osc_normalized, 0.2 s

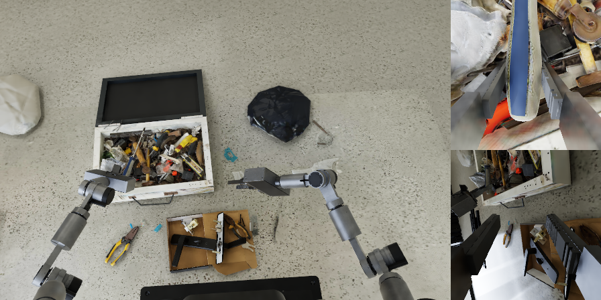R 500 -38 227, 23 76 -60, -6 -61 -79, 41. L 619 386 88, 50 -16 -85, -30 -95 0, 29. Camera 15 8 1428, 46 -1 -89, -5 -100 -1

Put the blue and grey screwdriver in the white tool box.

[0.000, 0.000, 0.000, 0.000, 0.000, 0.000, 0.08, 0.003, -0.001, -0.069, 0.000, 0.000, 0.000, 1.00]
